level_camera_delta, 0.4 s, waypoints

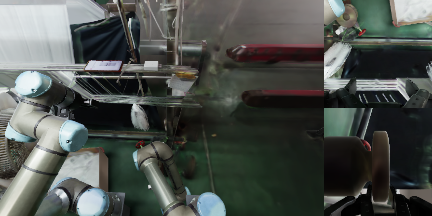R -76 1129 398, -29 5 96, -14 -99 1, 32. L -365 543 462, 0 88 48, -100 -3 4, 88. Camera 1341, -2 77 63, 100 2 0

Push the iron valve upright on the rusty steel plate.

R508504500500502505501
